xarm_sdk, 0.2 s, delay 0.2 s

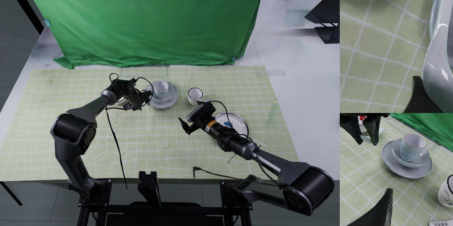R 293 -93 170, 73 50 -46, 64 -73 23, 98. L 373 115 83, 22 -26 -94, 41 -85 33, 38. Camera -108 4 880, 48 -1 -87, 1 -100 3
right.set_servo_cartesian([293.4, -93.2, 169.7, 153.3, -58.9, 64.8])
right.set_gripper_position(845)
left.set_servo_cartesian([373.2, 115.4, 82.7, 160.9, -4.6, 27.0])
left.set_gripper_position(324)

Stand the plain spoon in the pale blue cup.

right.set_servo_cartesian([293.4, -93.3, 169.6, 153.3, -58.8, 64.8])
right.set_gripper_position(848)
left.set_servo_cartesian([400.3, 89.1, 112.5, 153.9, 6.3, 43.1])
left.set_gripper_position(0)
